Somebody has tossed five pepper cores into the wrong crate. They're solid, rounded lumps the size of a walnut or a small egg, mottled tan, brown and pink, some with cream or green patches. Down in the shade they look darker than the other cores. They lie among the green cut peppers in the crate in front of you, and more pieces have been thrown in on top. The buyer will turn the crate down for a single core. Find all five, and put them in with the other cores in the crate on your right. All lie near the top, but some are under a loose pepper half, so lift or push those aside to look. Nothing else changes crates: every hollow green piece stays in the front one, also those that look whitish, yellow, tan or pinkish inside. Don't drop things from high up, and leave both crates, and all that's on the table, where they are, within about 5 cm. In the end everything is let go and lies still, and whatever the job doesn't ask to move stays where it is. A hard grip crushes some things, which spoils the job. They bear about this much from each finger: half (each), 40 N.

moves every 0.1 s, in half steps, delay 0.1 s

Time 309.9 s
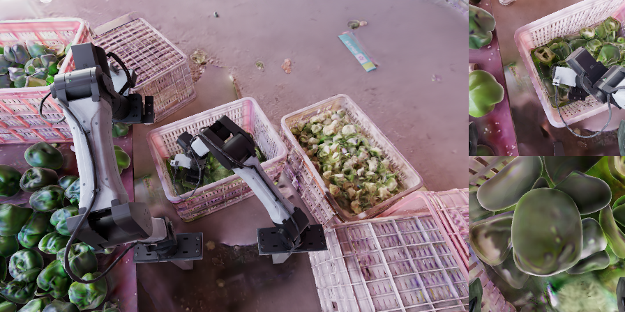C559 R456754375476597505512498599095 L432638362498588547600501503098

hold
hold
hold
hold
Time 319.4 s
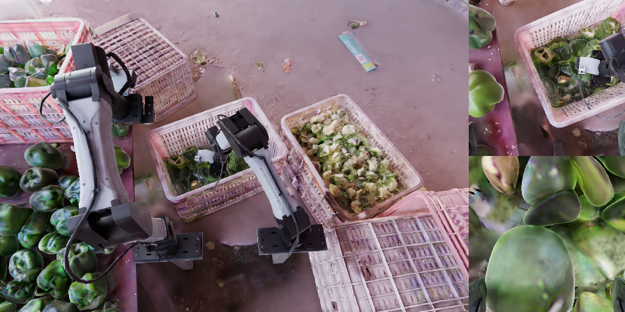C559 R471761385473596505502496600086 L432638362498588547600501503098

R409520452489454494490
R446552448486464489490
R487566443482474485490
R504558450482482485490
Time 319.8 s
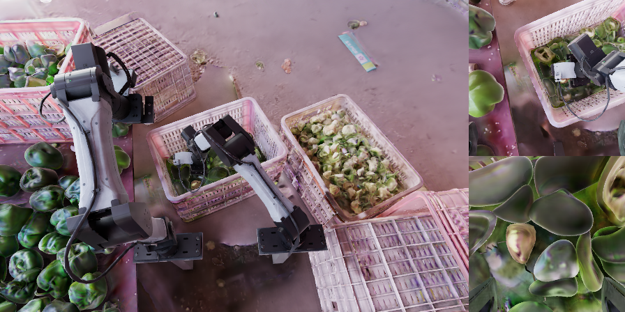C559 R453761382471596500483495598070 L432638362498588547600501503098

R510540463488486488490
R511528473491490490492
R513524474491490492500
R513526472491492492500
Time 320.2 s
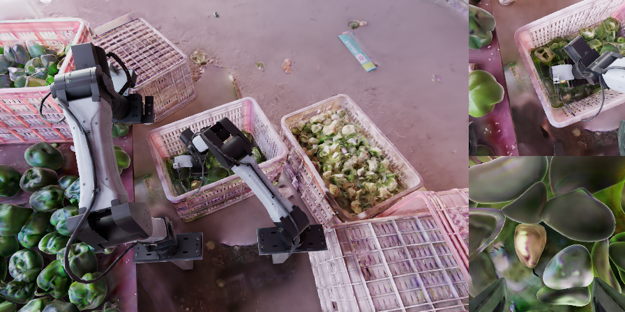C559 R454762381473596497481497598060 L432638362498588547600501503098

R511526473493492493500
R511526473493492493500
R510524475493492493500
R509516483495494495500
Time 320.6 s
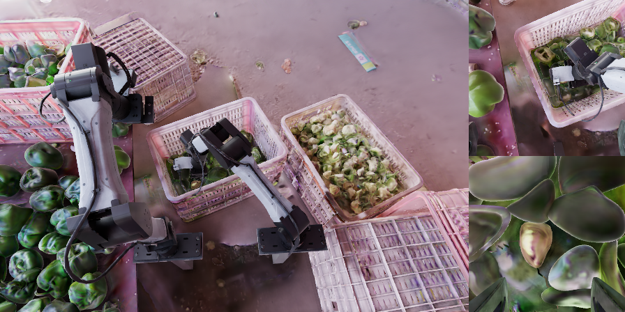C559 R454765379475597494478500598060 L432638362498588547600501503098

R505506493
hold
R499498504
R497498504
